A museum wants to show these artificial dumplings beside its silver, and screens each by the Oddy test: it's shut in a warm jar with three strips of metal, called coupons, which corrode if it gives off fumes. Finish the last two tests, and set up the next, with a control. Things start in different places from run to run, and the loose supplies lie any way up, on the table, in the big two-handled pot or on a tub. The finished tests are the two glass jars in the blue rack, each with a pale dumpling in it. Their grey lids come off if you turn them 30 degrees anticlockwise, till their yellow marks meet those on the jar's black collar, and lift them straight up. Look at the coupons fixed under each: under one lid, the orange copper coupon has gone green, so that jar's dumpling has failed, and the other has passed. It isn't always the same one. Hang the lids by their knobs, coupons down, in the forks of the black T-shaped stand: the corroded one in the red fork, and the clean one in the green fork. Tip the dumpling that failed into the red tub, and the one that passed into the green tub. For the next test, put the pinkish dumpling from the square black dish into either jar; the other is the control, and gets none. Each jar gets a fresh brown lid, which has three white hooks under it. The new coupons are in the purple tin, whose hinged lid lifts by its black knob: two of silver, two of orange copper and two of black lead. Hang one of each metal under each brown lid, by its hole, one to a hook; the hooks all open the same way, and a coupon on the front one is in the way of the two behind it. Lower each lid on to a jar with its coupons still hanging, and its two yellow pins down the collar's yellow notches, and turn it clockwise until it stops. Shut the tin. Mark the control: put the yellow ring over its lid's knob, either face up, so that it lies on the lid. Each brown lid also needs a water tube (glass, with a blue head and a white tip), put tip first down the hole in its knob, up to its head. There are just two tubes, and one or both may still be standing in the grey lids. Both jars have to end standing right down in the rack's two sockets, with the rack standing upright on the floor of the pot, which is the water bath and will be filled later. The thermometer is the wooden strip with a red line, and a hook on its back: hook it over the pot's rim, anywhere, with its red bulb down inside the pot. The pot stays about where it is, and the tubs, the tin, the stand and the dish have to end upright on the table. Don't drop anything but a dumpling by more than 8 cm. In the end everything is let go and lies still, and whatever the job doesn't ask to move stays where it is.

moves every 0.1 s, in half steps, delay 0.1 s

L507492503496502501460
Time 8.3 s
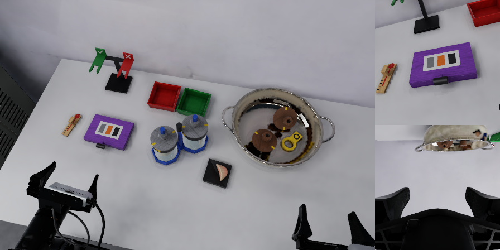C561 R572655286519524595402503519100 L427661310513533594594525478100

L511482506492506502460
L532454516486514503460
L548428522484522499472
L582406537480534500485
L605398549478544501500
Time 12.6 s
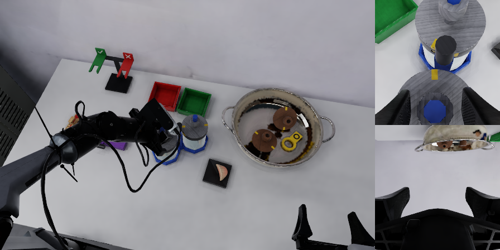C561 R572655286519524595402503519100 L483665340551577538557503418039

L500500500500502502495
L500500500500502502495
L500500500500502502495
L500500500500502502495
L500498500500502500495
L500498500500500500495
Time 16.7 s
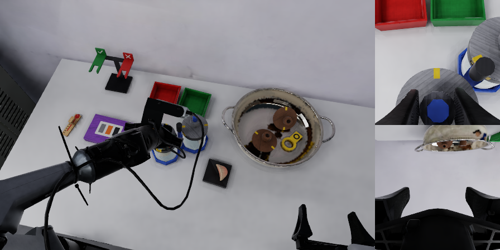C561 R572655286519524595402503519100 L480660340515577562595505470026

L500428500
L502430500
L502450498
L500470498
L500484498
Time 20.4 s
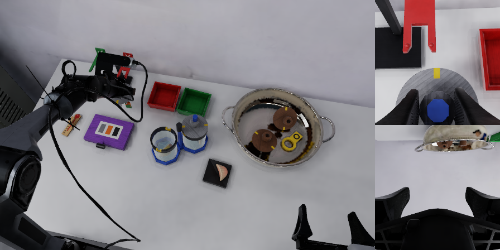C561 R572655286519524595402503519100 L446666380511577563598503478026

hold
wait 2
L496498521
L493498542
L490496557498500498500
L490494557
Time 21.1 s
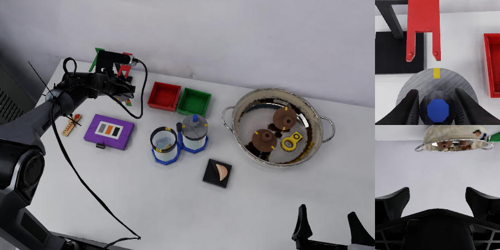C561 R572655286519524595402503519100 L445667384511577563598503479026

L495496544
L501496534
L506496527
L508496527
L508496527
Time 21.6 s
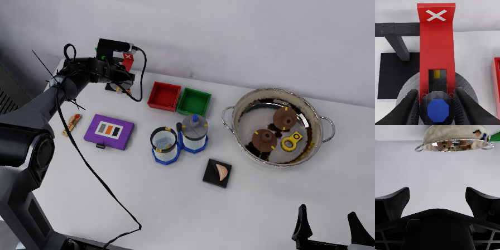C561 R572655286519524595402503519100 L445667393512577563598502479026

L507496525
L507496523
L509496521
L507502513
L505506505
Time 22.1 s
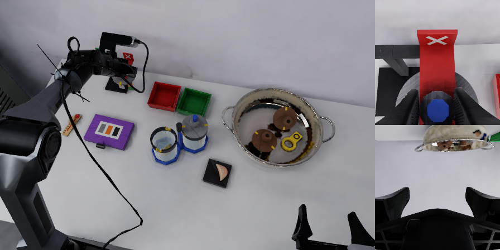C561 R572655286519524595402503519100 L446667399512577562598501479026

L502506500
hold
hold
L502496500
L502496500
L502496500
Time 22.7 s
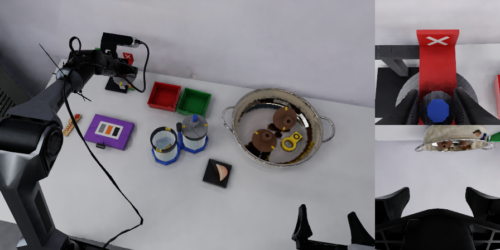C561 R572655286519524595402503519100 L446668399512578562598501479026

hold
hold
hold
hold
hold
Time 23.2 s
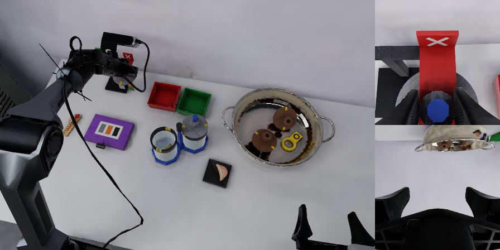C561 R572655286519524595402503519100 L446668399512578562598502479026

hold
L500500500502500500514
L500500500502500500514
L500500500502500500509
hold
hold
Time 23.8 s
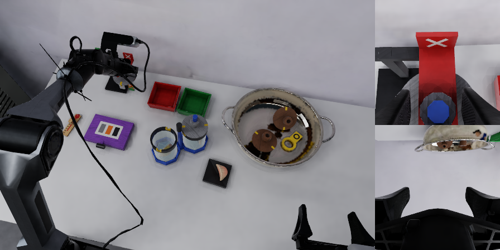C561 R572655286519524595402503519100 L446668399512577562598502479039

hold
L499496494
L498488490
L493470479
L491456467
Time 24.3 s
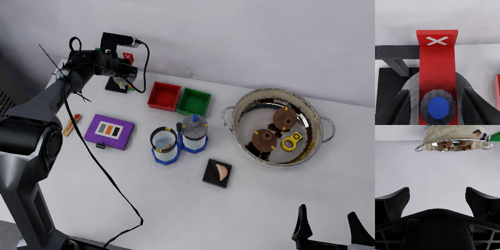C561 R572655286519524595402503519100 L446667399512577563598502479039

L492450455498502500500
L497452447496504501500
L521458428494514501500
L544464413495522503500
L581470390496540501500
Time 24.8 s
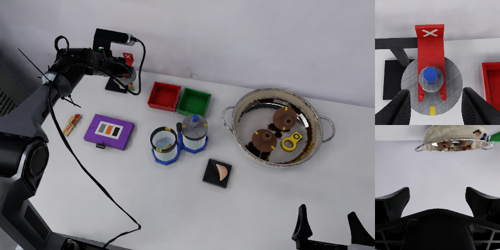C561 R572655286519524595402503519100 L446656389514576563597503475039

L608478376496552501500
L625486369496564501500
L633490369496570501500
L636496370496572501500
L638500372496570501500
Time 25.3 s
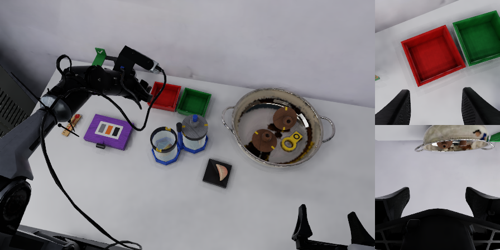C561 R572655286519524595402503519100 L469651366536577553580504440039

L631512388496560499500
L624520401496550499500
L598530434496534499500
L577538461496522499500
L544536486496510501500
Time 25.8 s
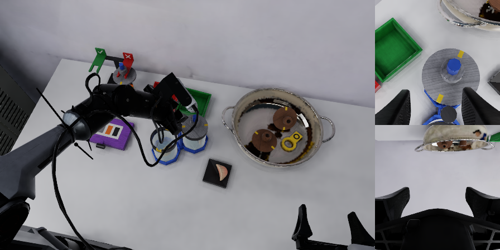C561 R572655286519524595402503519100 L496653347554577536551504414039

L522524497
L508512500
L504508501
L504508501
L504508501
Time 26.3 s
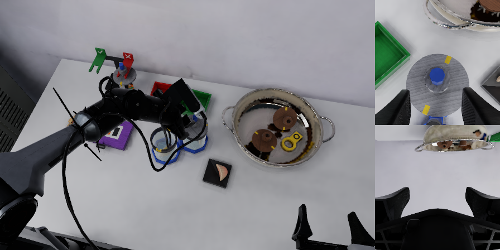C561 R572655286519524595402503519100 L498655346554577534550504413039

L504506501
L504502499
hold
hold
hold
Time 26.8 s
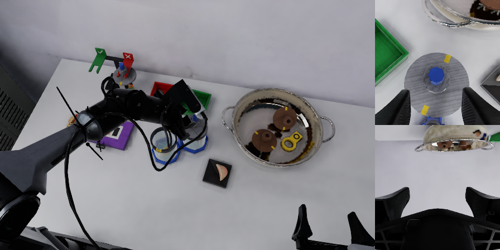C561 R572655286519524595402503519100 L499656346554577534550503413039

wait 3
L507512505
L517524511
L521532514
L524534515
L521528514
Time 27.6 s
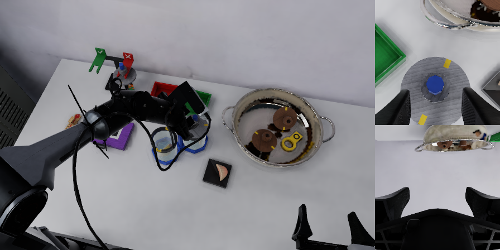C561 R572655286519524595402503519100 L502661348553578533550503413039

L519522512
L517518511
L512514510
L508508507
L503502503
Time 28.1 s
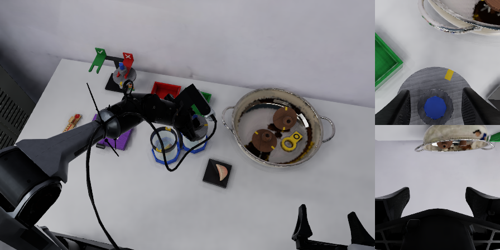C561 R572655286519524595402503519100 L505665349554578533550503413039

hold
hold
L500500502502500498495
L500500502502502498495
L500500500502500500495
L496502501500500502495
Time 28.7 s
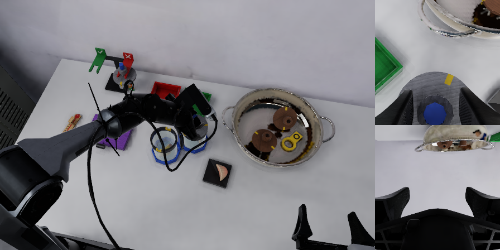C561 R572655286519524595402503519100 L506664350555577534549503413034

L496504501498498500495
L496504499498500502495
L496504499500500502495
L498504498500500500495
L498502498498500500495
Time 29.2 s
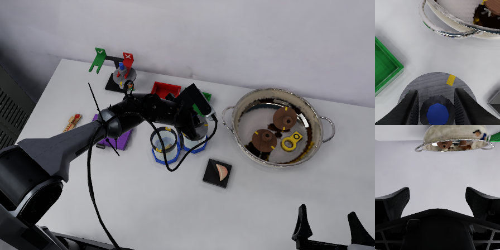C561 R572655286519524595402503519100 L506664350555577534549503413027

L498502498500500500495
L498502498500500500495
L498502498500494500508
L498502498500488500500
L498500500500478500500
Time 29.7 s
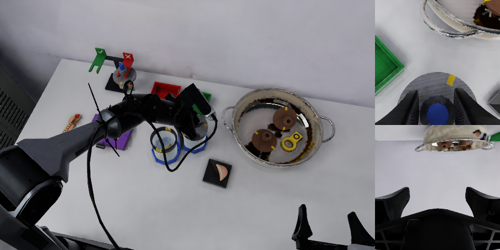C561 R572655286519524595402503519100 L505664350554576535551503414026

L500500498498474500500
L500500498498472500500
L500500498498474500500
L498500498500474500500
L498500500500474500500
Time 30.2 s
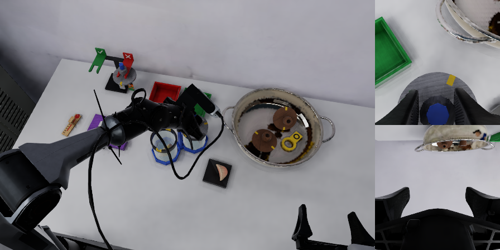C561 R572655286519524595402503519100 L505664350547577544565503424026

L498500500500474500500
L498500500500474500500
L498500500500474500500
L498500500498474500500
L498500500498472500500
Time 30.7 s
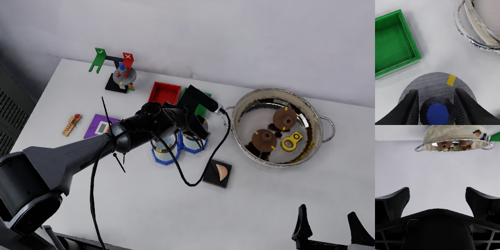C561 R572655286519524595402503519100 L504664350538576552578504437026

L500500500498470500500
L498500502498468500500
L498500502500466500500
L500500502500470500500
L500498502500476500500
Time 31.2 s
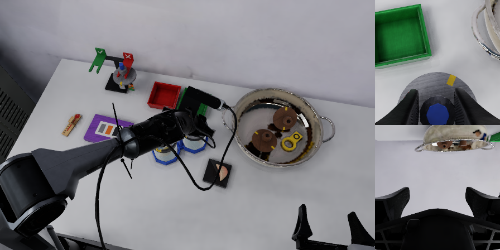C561 R572655286519524595402503519100 L503664350526576559590503456026

L504496501500486500500
L509492502500492500500
L509484502
L509474502
L506458501
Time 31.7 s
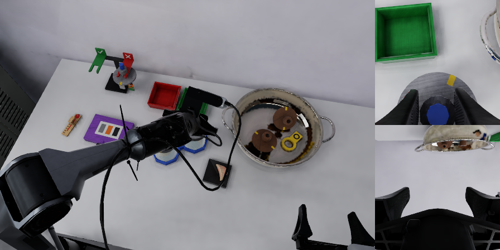C561 R572655286519524595402503519100 L503664350522577560592504462026

L506444501
L504432501
L504418499
L502414500
L500414498
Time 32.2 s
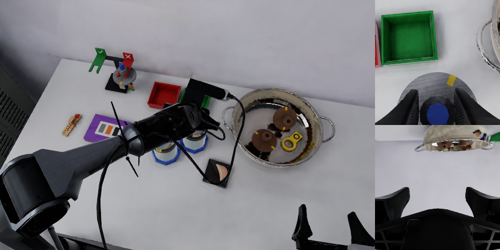C561 R572655286519524595402503519100 L504656350521578560593504462026

L500436498
L500456500
L500470500
L502474502
L502474502
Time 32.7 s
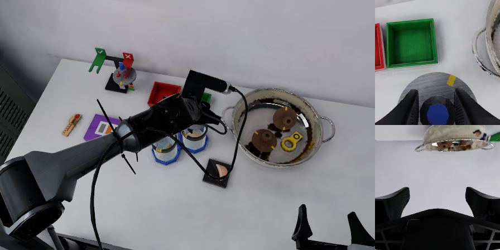C561 R572655286519524595402503519100 L503650350520578559592504462026

L502474502
L502478502
L500486502
L500494500
hold
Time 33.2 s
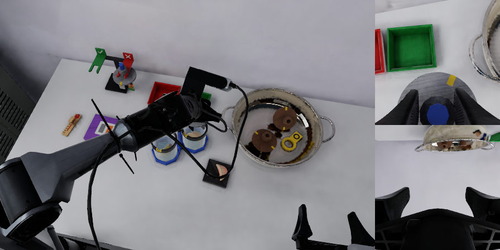C561 R572655286519524595402503519100 L504647350522577560593503462026

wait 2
L496478501503500495504
L495456503506500490500
L476424511511500485500
L459400519514500481500
L418396538519494482500
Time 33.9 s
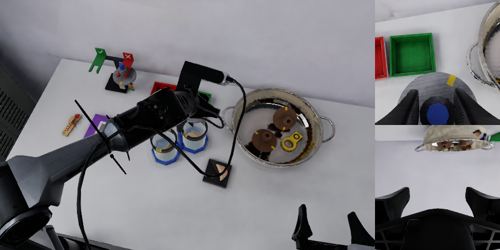C561 R572655286519524595402503519100 L500637351526573564593499463026

L388402551519490482500
L362430563518486488500
L348458566515484495500
L343482569512482499500
L341494569513480503500
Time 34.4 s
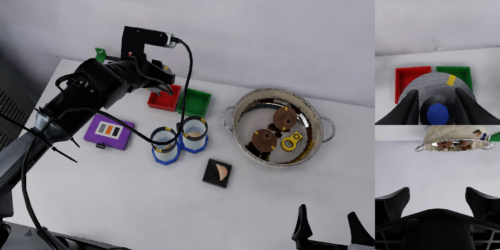C561 R572655286519524595402503519100 L475622361525563573596495472026

L342504571511480506500
L342512571511478506500
L342528573508478507500
L344542573506478507500
L365580566496484509500
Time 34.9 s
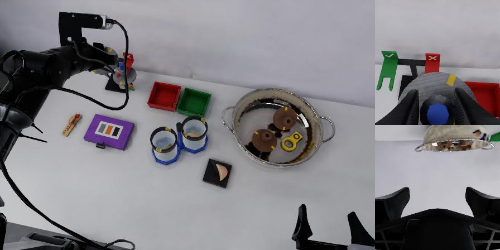C561 R572655286519524595402503519100 L440623375510559580599500488026

L386612558488488509500
L431646540477496507500
L465668526472504504500
L489662517472506502500
L499650515474506502500
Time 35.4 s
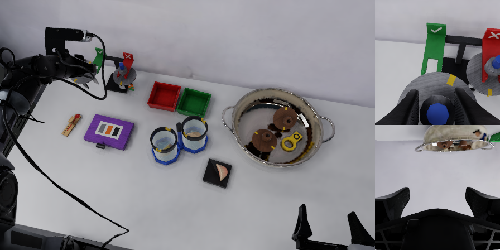C561 R572655286519524595402503519100 L423647382503569572600504492026

L499614516480504500500
L500588518485502499500
L501554514492502500500
L498526511
L498508511
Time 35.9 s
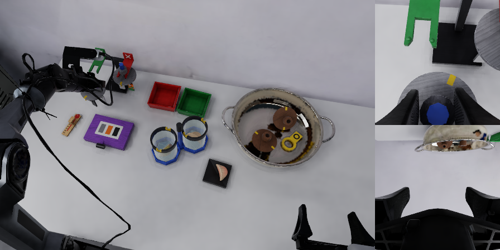C561 R572655286519524595402503519100 L423666384506578562599503487026

L498506509
L498506509
L497508507
L497508507
L499504504
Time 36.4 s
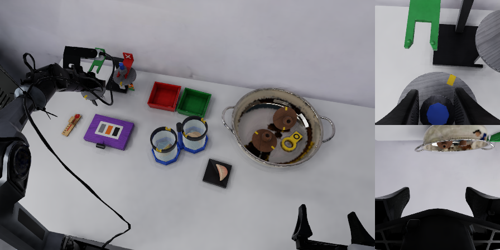C561 R572655286519524595402503519100 L423666385506578562599503488026

hold
hold
hold
L497500513
L493498526
L490498539
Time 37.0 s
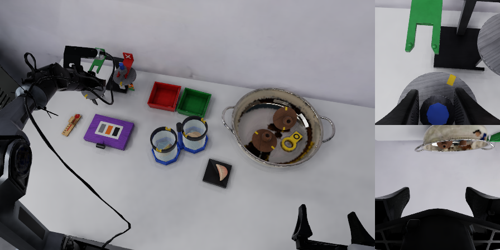C561 R572655286519524595402503519100 L423666387505577563599503488026

L489500543500500500500
L490502537
L490504531
L497504525
L503504524
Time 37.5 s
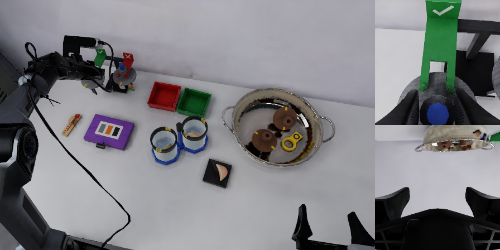C561 R572655286519524595402503519100 L421666396505576565599503489026

L507504521
L509504521
L511504520
L512504520
L511502520
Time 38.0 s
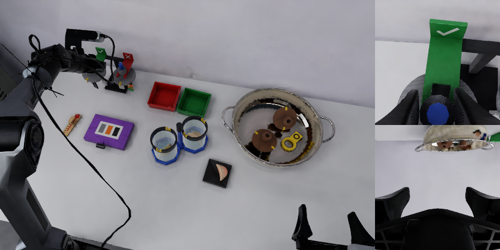C561 R572655286519524595402503519100 L421666402505576565599503489026

L510502516
L508508508
L506514501
L505514497
L503510495
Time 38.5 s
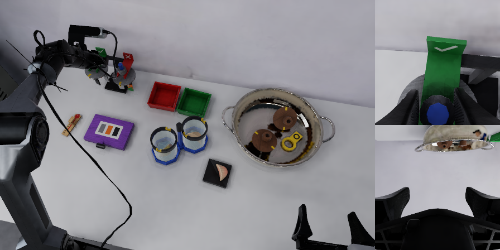C561 R572655286519524595402503519100 L422667406505576564599503489026

L503504495
L503502495
L503502495
L503502495
L503502495
L503502495
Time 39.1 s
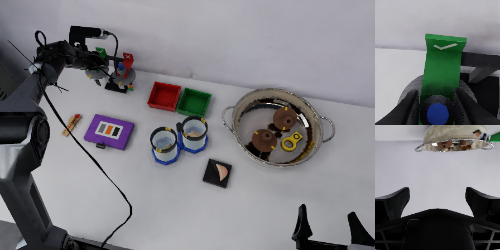C561 R572655286519524595402503519100 L422667406505577564599503488026

L501502496
L502500498
hold
hold
hold
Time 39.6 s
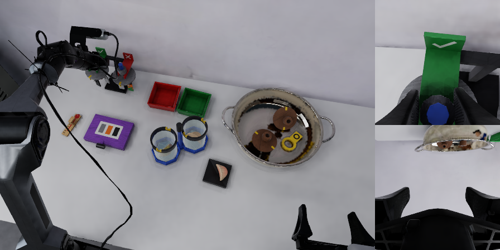C561 R572655286519524595402503519100 L422668405505577563599503488026

hold
R481500506497490503488 L502500498500500500514
R462500512495480505488 L502500498500500500514
R432500525488464509493 L499496496500500500509
R411496534484454512500 L496492493
R388492541483448514500 L493476479
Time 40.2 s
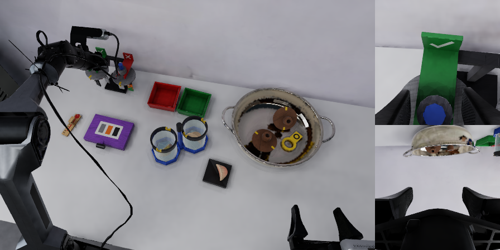C561 R564657288505530595400499506088 L423667405505577563599503488039

R375492546481446516500 L491464467
R365492550481450516500 L491456459
R362492552483456518500 L491456457
R357494556487468517500 L497464439
R355496556491476514500 L504472423
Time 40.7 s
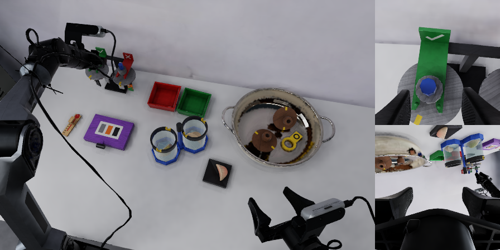C561 R537657294467542584406487470088 L424659399506577564599503487039

R355498560497488507500 L518480394500502500500
R358500562 L530482373
R360504561509510494500 L541484358508506498500
R360506561514518489500 L546484353512508497500
R363516558517528484500 L545488351518510498500
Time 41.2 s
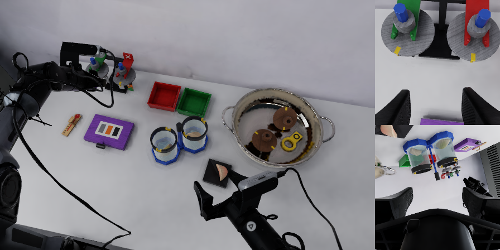C561 R506658305459544580409481464088 L429654373507577563599503485039

R367518557517534486500 L549490350521512495500
R384528550515536486500 L551490350527516492500
R399534544514536487500 L552490352529520492500
R431552531509534484500 L549492367530522489500
R458568521506530480500 L544492380530524487500
